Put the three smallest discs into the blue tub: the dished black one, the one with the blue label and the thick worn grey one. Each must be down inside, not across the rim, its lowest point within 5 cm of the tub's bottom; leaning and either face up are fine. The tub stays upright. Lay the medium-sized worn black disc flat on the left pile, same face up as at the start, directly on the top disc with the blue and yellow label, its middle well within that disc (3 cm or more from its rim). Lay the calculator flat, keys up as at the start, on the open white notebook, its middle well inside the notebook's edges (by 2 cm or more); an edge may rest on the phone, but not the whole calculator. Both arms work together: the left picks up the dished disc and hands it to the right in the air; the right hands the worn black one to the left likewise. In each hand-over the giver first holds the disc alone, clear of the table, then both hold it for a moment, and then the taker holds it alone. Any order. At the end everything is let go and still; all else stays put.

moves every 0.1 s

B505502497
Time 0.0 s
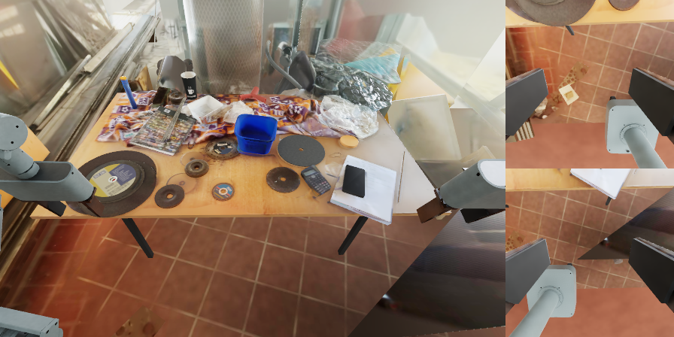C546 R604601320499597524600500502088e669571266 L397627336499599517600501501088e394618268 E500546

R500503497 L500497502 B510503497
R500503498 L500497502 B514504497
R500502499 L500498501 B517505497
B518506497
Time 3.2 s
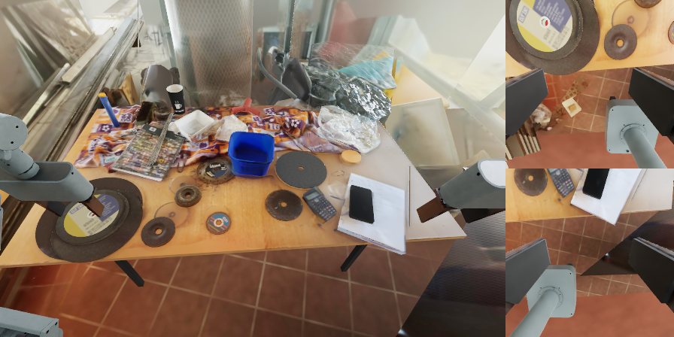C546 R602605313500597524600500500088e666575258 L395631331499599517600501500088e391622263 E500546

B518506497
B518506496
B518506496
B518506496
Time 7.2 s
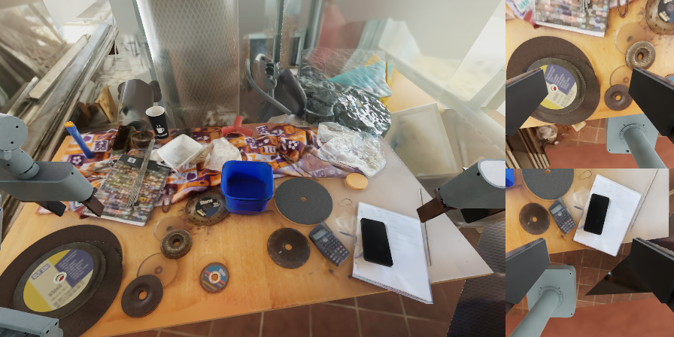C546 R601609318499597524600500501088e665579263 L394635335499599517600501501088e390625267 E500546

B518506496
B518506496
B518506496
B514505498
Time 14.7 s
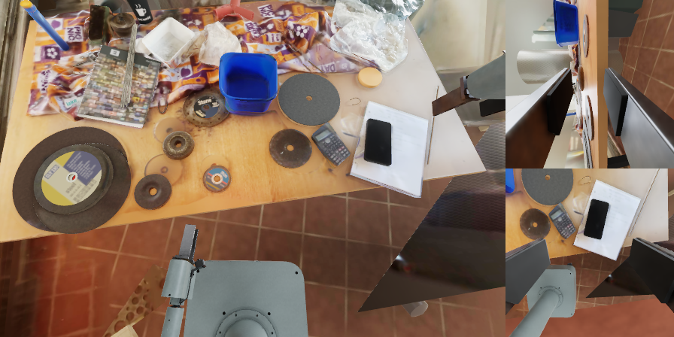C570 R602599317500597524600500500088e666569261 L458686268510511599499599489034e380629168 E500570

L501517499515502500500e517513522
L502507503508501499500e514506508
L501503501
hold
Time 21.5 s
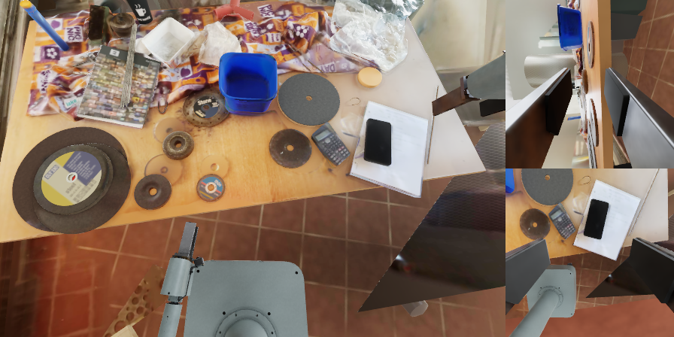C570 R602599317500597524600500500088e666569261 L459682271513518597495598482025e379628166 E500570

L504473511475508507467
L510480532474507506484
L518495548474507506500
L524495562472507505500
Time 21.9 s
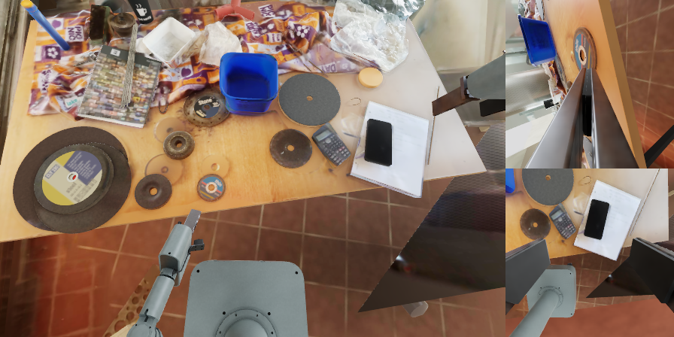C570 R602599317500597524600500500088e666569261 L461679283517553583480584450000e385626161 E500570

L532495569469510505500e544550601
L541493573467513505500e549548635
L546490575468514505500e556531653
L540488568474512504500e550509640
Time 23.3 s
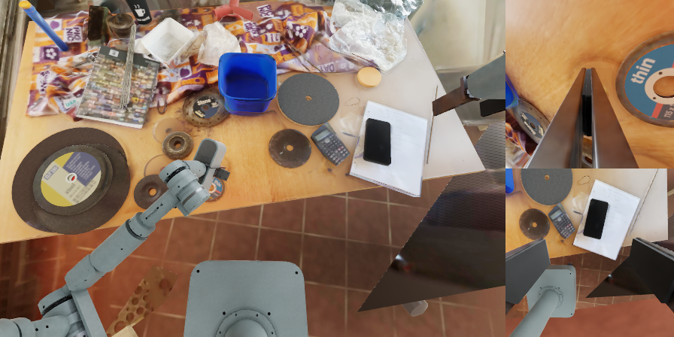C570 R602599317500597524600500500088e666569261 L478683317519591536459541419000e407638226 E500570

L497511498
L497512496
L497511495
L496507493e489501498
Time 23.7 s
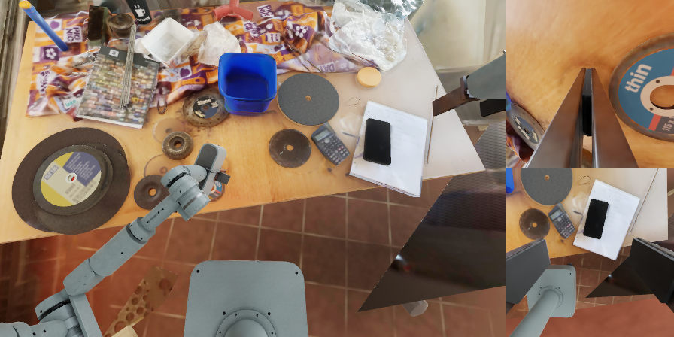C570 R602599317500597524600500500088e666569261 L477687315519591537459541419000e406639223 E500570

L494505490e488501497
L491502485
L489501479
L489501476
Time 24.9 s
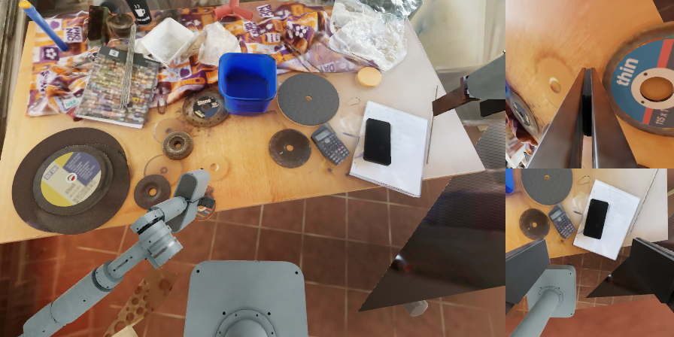C570 R602599317500597524600500500088e666569261 L468685300522585548464553423000e392639201 E500570

L492492487516480497500e518494429
L492496479515475497500e536488420
L491498476514471497500
L490499466519476497500
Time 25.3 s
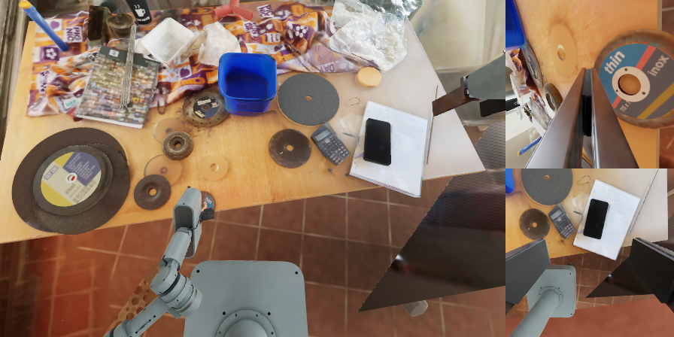C570 R602599317500597524600500500088e666569261 L464681293503568573497574432000e400634173 E500570

L491499459524483497500
L491504448526499499500
L494502446529513502500
L494511457529513503533
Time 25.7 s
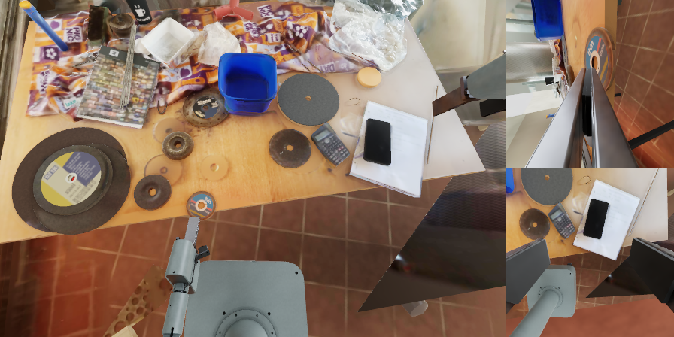C570 R602599317500597524600500500088e666569261 L459682273504533594502594467006e386627161 E500570

L497516472528509502533
L499515491522505501522
L502516500515502500500
L502508503507501500500e513507510
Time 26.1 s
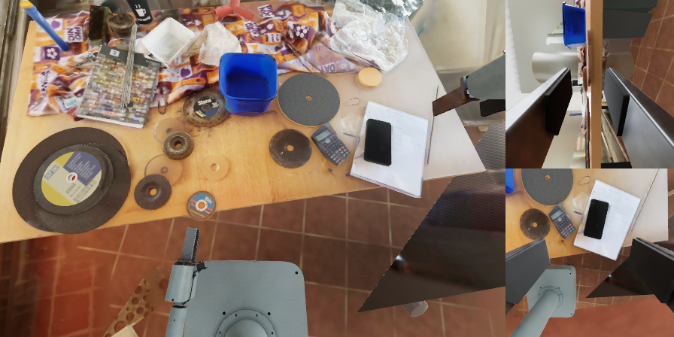C570 R602599317500597524600500500088e666569261 L459687269511505599500600495034e383632172 E500570

L502502502e505500498
hold
hold
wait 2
L503501512
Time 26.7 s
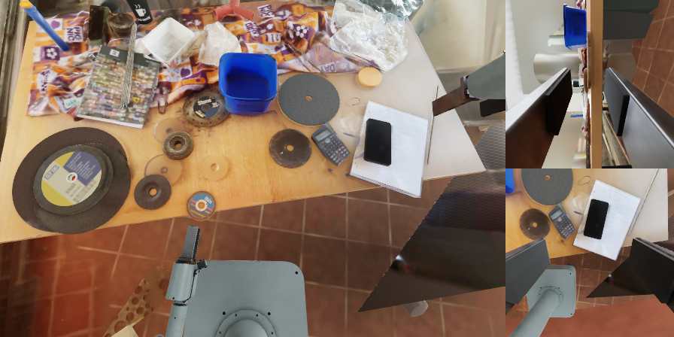C570 R602599317500597524600500500088e666569261 L459688270511504599500600496034e384632173 E500570

L505502525
L504500524
L502499519
L501500510500500500467
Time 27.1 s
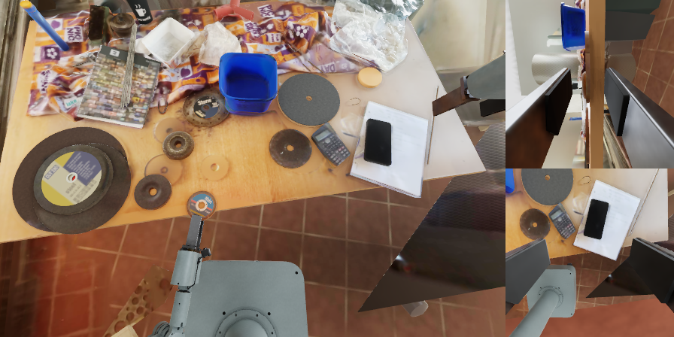C570 R602599317500597524600500500088e666569261 L461688278511504599500600496025e386634176 E500570

L500500503500500500467
L500500500500499500484
L500500500
hold
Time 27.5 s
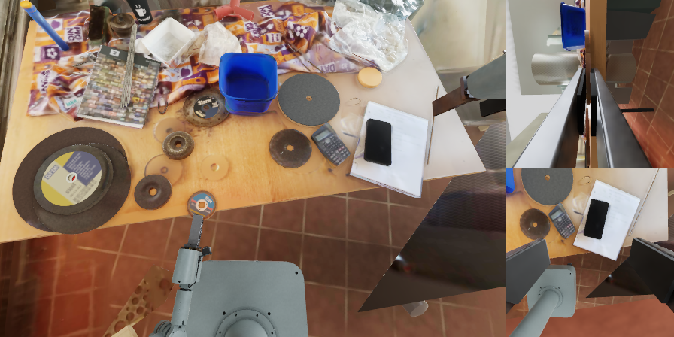C570 R602599317500597524600500500088e666569261 L461688278511504599500600496004e386634176 E500570

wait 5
L500484500
L500469500
L500457503
L501450506
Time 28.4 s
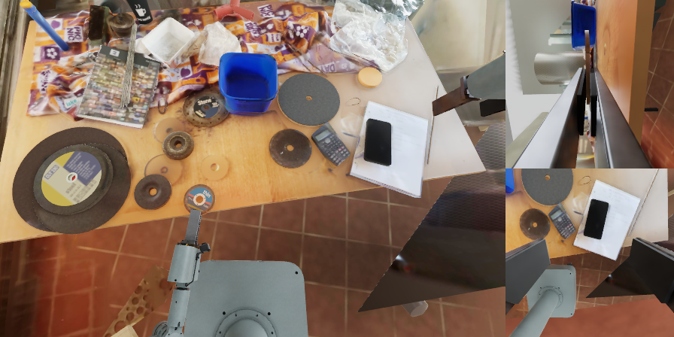C570 R602599317500597524600500500088e666569261 L462673281510504599500600496004e384632172 E500570

L504450520497499500498
L507454533494498500498
L510462547493497499498
L513470556492496499498
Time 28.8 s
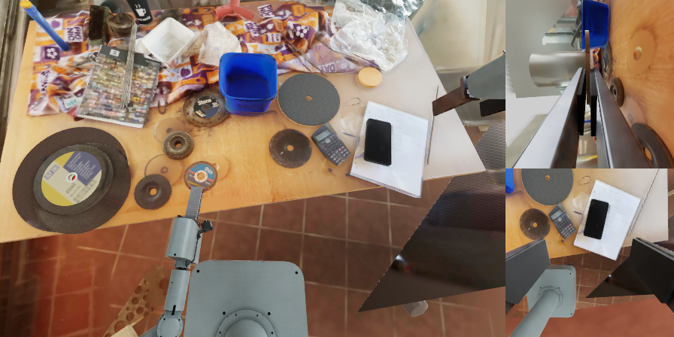C570 R602599317500597524600500500088e666569261 L466657295508514599499599486004e390631169 E500570

L514473560491497500498
L514473561490498500498
L513476560488501501498e551511536
L515476563486504501498e536515560
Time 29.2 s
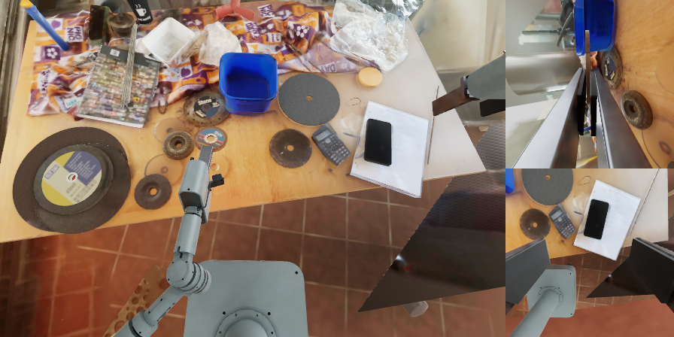C570 R602599317500597524600500500088e666569261 L472649321507533594495594468004e413635180 E500570

L518476564484509503498
L518477564483512503498
L519477564481516503498e489500629
L518478564479519505498e475483644
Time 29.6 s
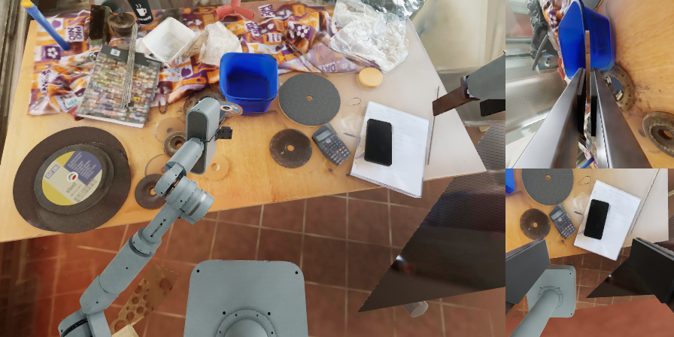C570 R602599317500597524600500500088e666569261 L481644346522561576480579443004e419636222 E500570

L516479568482520507498
L517485568482518505498
L518507560487512504498e494452584
L521523555493507502498e495459559
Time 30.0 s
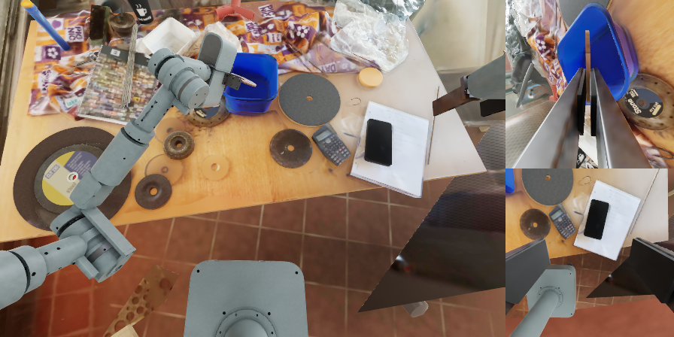C570 R602599317500597524600500500088e666569261 L492644371534577554461564434003e417620264 E500570

L519541545496503502498
L518547538
L516544525
L510536516e505488511
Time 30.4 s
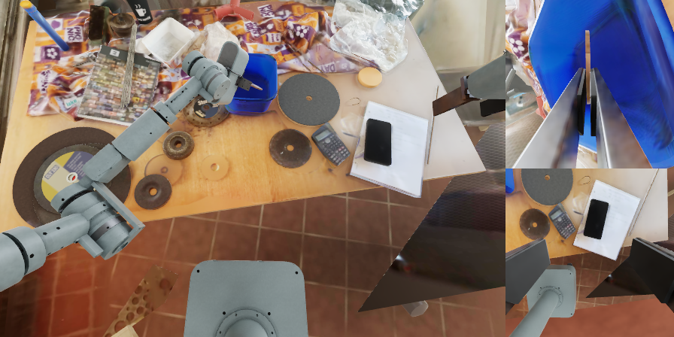C570 R602599317500597524600500500088e666569261 L498664384533579551459561432003e421612273 E500570

L505526508e498493508
L498521502
L499511499
L500503499
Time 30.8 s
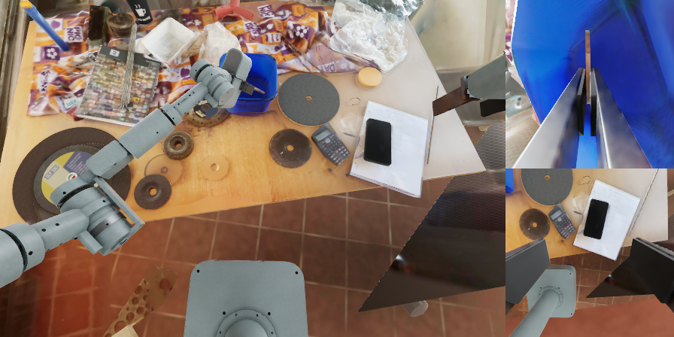C570 R602599317500597524600500500088e666569261 L499670386533579551459561432003e422610274 E500570

hold
hold
hold
R493512503499497500500 L500500500500500500521
R487524507498495499500 L500500500500500500521
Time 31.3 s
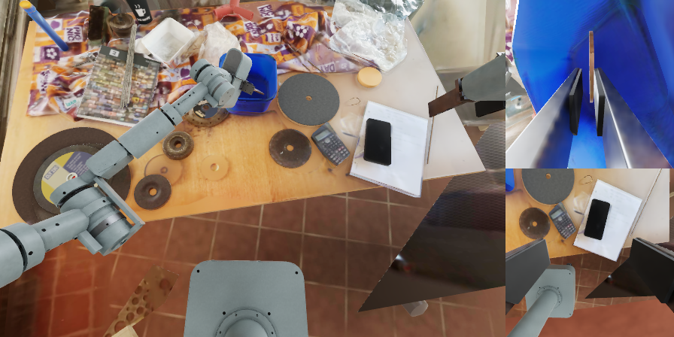C570 R601602318500597523600500503088e664571262 L499670386533579551459561432017e421610274 E500570

R479540511496492499500 L499500500500500500512
R473550514495490499500
R472553513494489498500 L497490494
R471555514494489499500 L493479489
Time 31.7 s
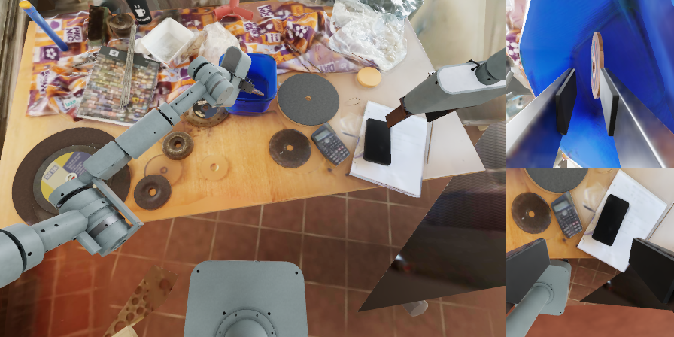C570 R590623324499599516598498518088e655581266 L498666384533579551459561432024e420611274 E500570

R471555515494489499500 L491471487e480506497
R471555514494489498500 L490470484e480506497
R470555514494489499500 L485463476
R470554515495489499500 L480457468
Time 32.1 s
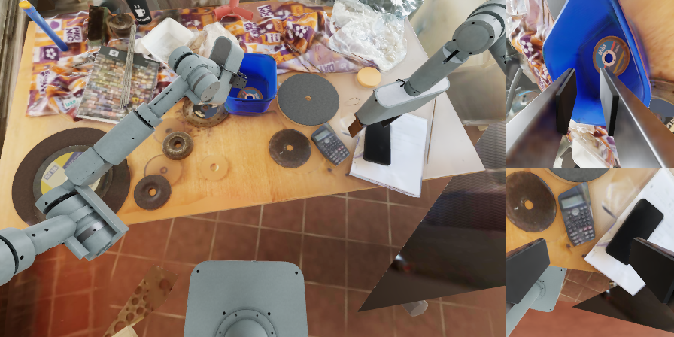C570 R578646332499600508594499534088e643589270 L492651376533579552459561433024e412615271 E500570

R471552514495490499500 L469467463499496500477
R472551513494490499500 L460478460498493501477
R478539510496492499500 L452495461496489502493
R484527507497494499500 L448507463495486502500
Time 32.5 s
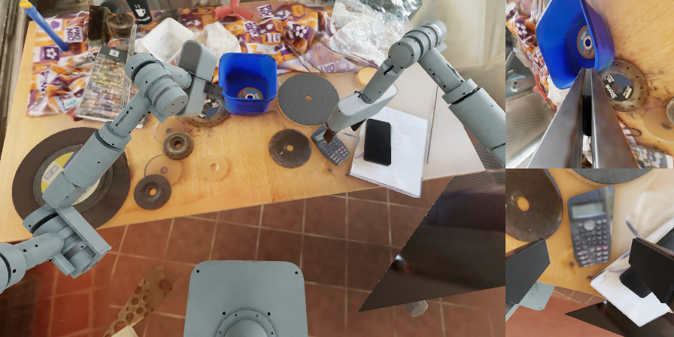C570 R569665337500600501589500546088e630595274 L474644360525582552467557425000e403622263 E500570

R492513503498497499500 L447512464494486502500
R497503500 L449511465494486502500
L461509474496490501500
L474507482497493501500
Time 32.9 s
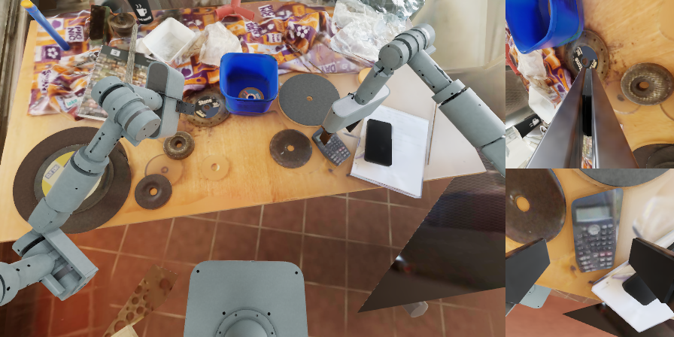C570 R568667338500600500588500548088e628595275 L455648348513586549480551416000e397627254 E500570

L487504491498496501500
L498501498
hold
hold
R502514500501500500494
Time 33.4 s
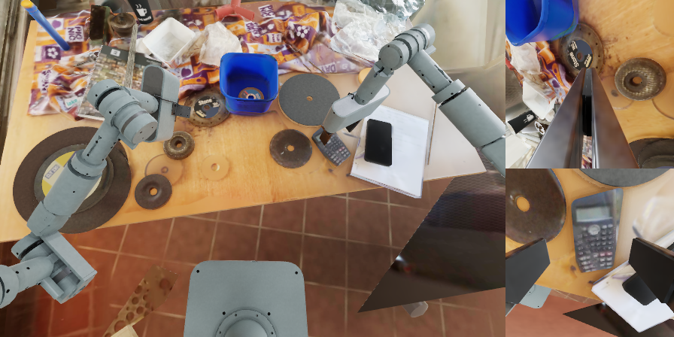C570 R567667338500600501588500548086e628596275 L453648346512587548481549415000e397628253 E500570

R503528500501500500494
R503534497
R503534497
R501527498
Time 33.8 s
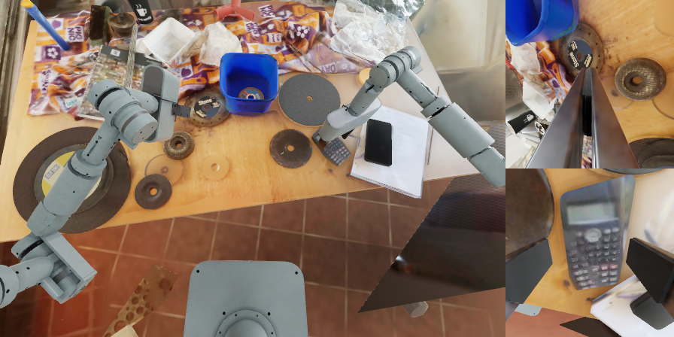C570 R569680338500600501588499547082e627600272 L453648346512587548481549415000e397628253 E500570

R500519498
R500515499
R500513499
R500507499499500500460
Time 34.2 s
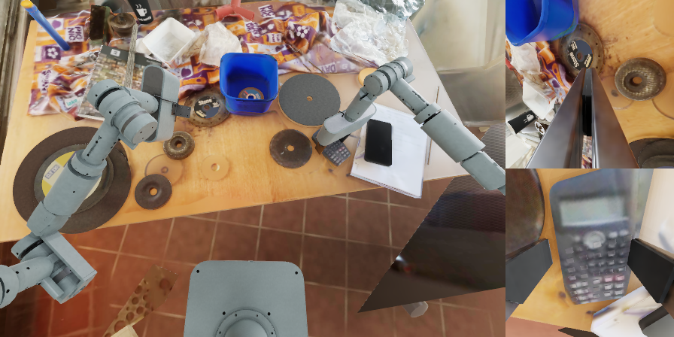C570 R569686338500600501588499547075e626601271 L453648346512587548481549415000e397628253 E500570

R500502500499500500460
R500500500500500500460
R500500500500500500460
R500500500500500500460
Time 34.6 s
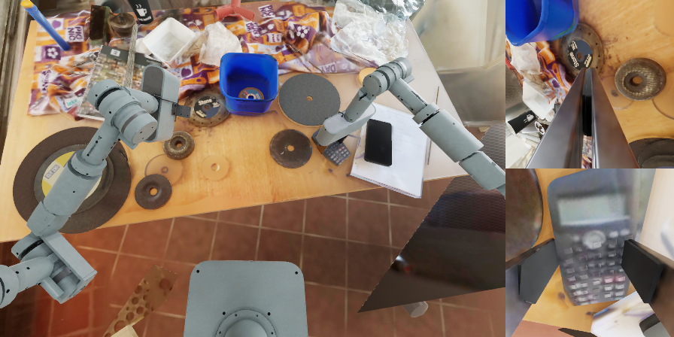C570 R569686338500600501588499547067e625601271 L453648346512587548481549415000e397628253 E500570

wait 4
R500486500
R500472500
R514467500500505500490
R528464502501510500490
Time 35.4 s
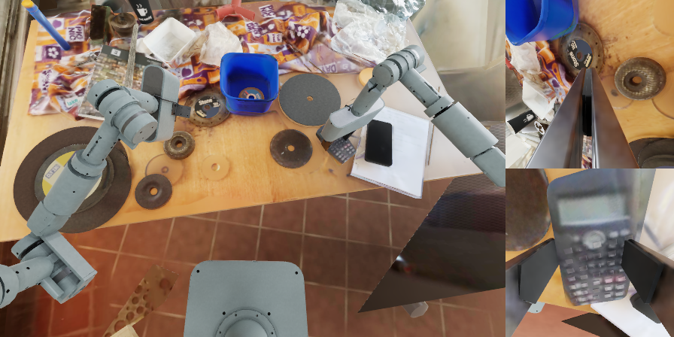C570 R572676337500600500590500544067e630599271 L453648346512587548481549415000e397628253 E500570

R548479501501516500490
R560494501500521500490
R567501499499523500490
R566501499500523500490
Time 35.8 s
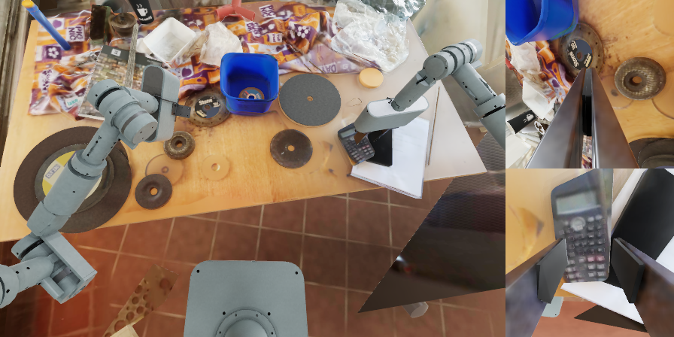C570 R596672337500600500599500514038e645595264 L453648346512587548481549415000e397628253 E500570

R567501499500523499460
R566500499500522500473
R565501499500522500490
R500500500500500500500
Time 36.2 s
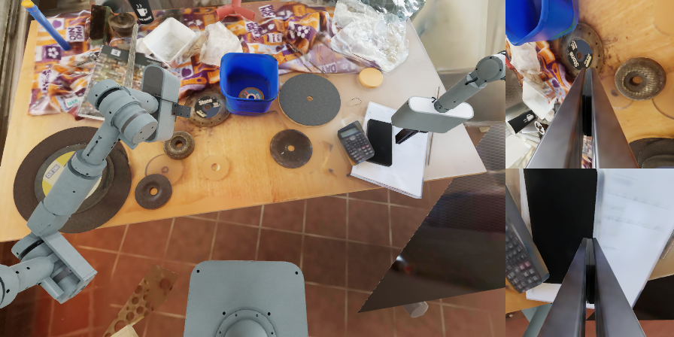C570 R620672336501600500599499486000e656593256 L454648346512587548481549415000e397628253 E500570

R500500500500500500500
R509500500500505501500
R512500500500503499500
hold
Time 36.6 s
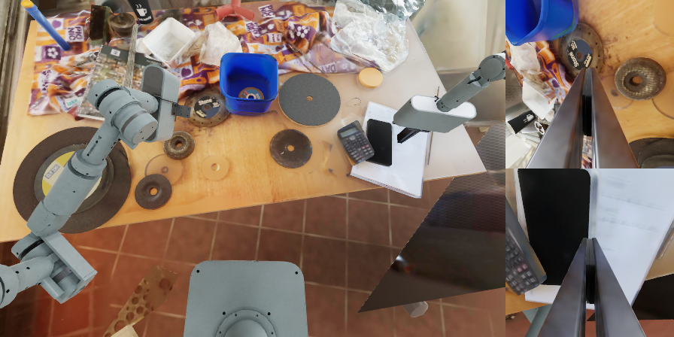C570 R621672337500600501599500483000e655593257 L453649346512587548481549415000e397628253 E500570

hold
hold
R486498500498496497540
R472495502496492495540
R452491506495487492540
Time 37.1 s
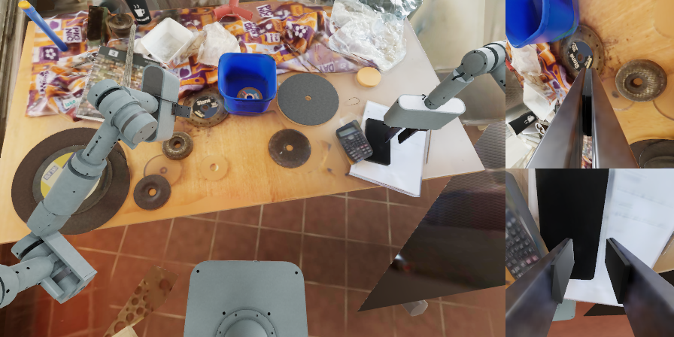C570 R613671337506600496599493492042e648593263 L453648346512587548481549415000e396628253 E500570

R441489506493483489540
R436488507493482489534
R437488507493483490516
R452490505495487492500
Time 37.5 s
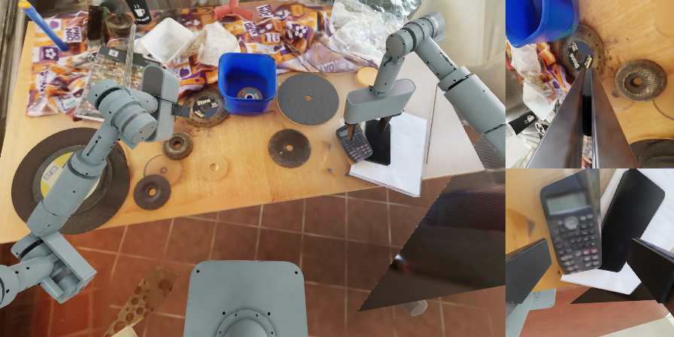C570 R588666340523597490596479518084e626591279 L453648346512587548481549415000e396628253 E500570

R466493504497491495500
R483497502498495498500
R495499501
hold
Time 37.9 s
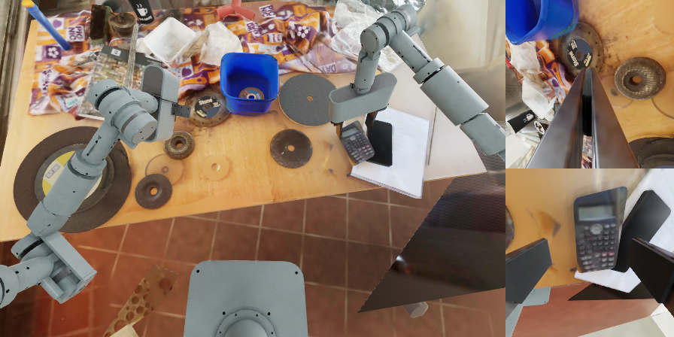C570 R581665340526596489594477524084e618590283 L453648346512587548481549415000e397628253 E500570

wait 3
R506511495
R512522491501500499500
R515528489
R514528490
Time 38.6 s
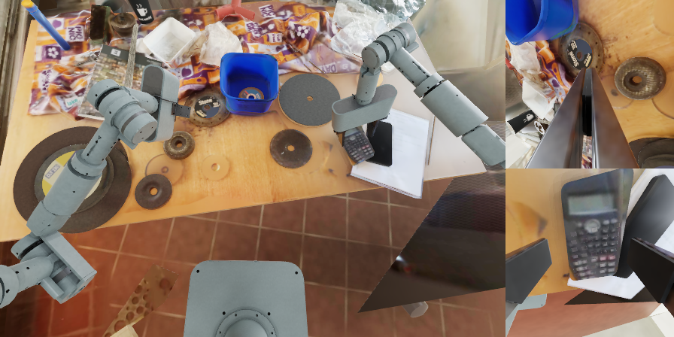C570 R586673337527596489594476524084e621593279 L453648346512587548481549415000e397628253 E500570

R511523493
R507517496
R504513498
R504512498
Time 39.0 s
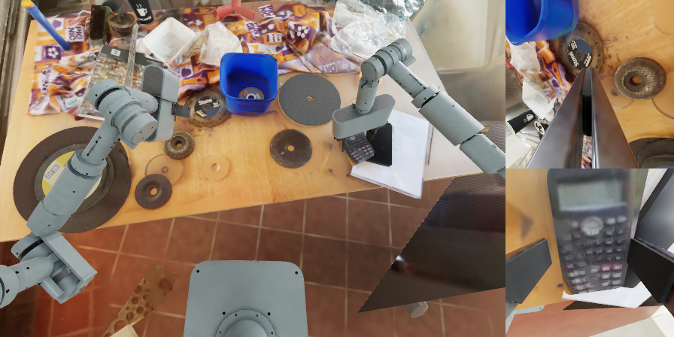C570 R588680336527596490594476524084e622596277 L453648346512587548481549415000e397628253 E500570

R502507498500500499460
R501502499500500499460
R500500500500500500460
R500500500500500500460
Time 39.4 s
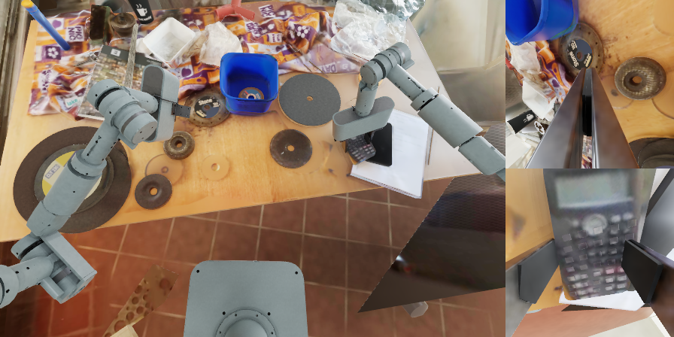C570 R589682336528595490594475524066e622596277 L453648346512587548481549415000e397628253 E500570

R500500500500500500460
R500500500500500500460
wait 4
R501488499
R502475499500501501490
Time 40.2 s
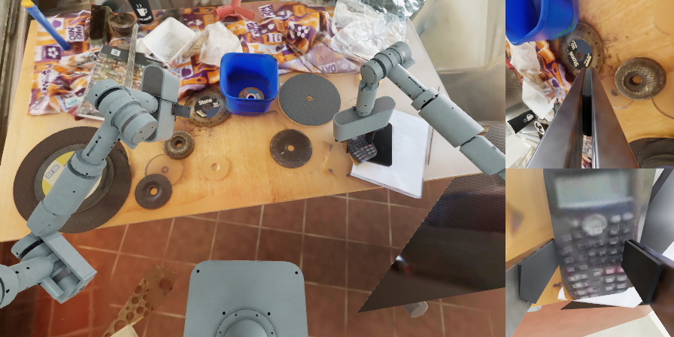C570 R590679335529595489594475525066e624596276 L453648346512587548481549415000e396628253 E500570

R517474500503506504490
R533478499505512505490
R547489497505516506490
R552498497505517508490
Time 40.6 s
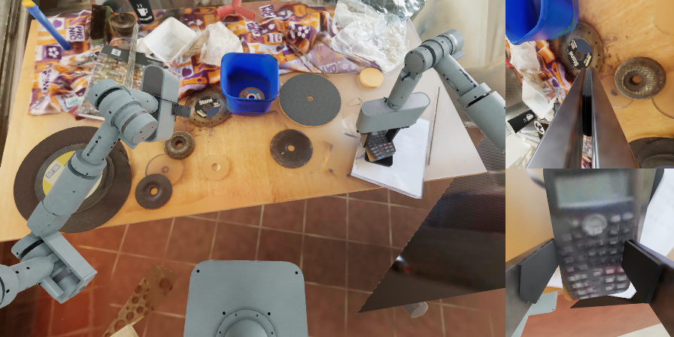C570 R607672334517598492599483502066e642593268 L453648346512587548481549415000e397628253 E500570

R555501496506518508490
R555501495506519508490
R554502494505518508490
R553503495506517507490
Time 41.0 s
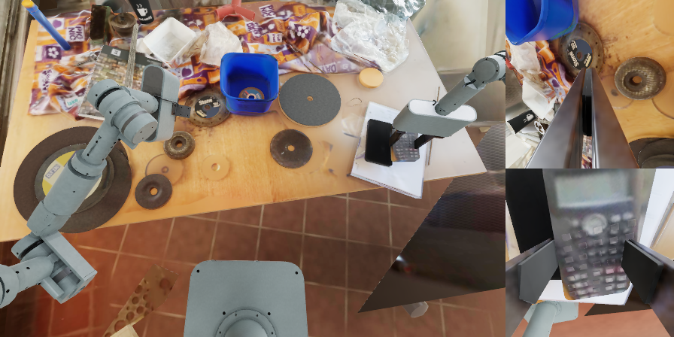C570 R625672333504600498597495478066e657592256 L453648346512587548481549415000e397628253 E500570

R536513496504511504490
R521524496501506503490
R507522498500503502490
R502516498
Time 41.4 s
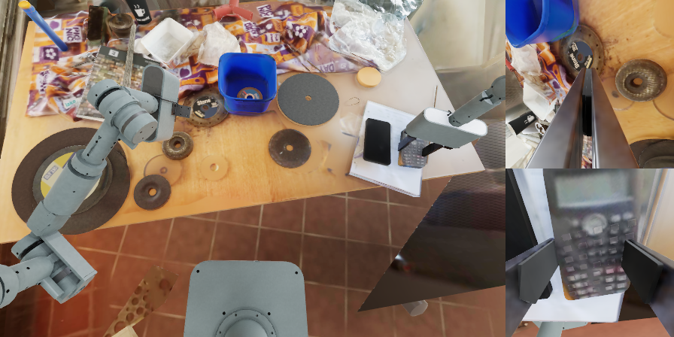C570 R634680331501600500595499468066e662593249 L453648346512587548481549415000e396628253 E500570

R499507500
R499502499
hold
hold
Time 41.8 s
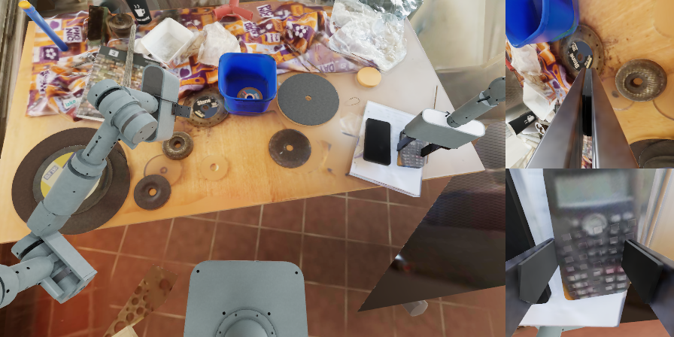C570 R634681331501600500595499469066e661593249 L453648346512587548481549415000e396628252 E500570

R500500500500500500514 L488507492500494500500
R500500500500500500514 L478514484499487499500
R500500501500500500511 L465525474497480499500
L456530469496474499500
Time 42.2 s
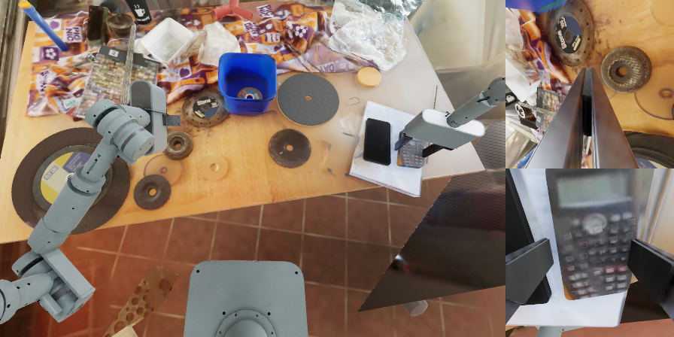C570 R634681331501600500595499469080e661593249 L441655339501588548503548412000e396632243 E500570

R499484500 L453534465496472499500
R499469500 L453534465496472500500
R489459502502493500500 L452534464496472500500
R480455501503487499500 L453532465497473499500
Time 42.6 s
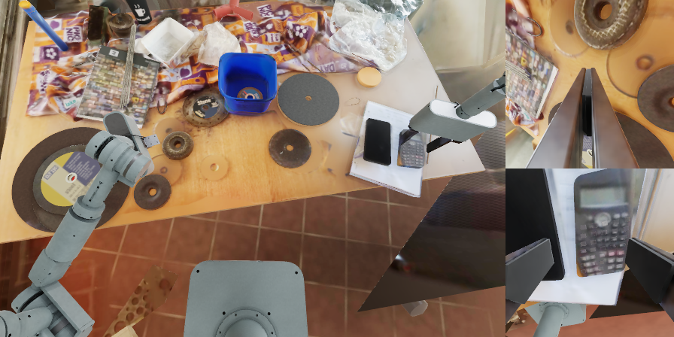C570 R630668332500600502597500475080e663590250 L420669326482590540539543419000e396637227 E500570

R465468499505479499500 L460531468497476499500
R454481498506472500500 L467530471497479499500
R462490496504477500500 L486525480498489500500e499502482
R473492498503484500500 L501520487e497501487
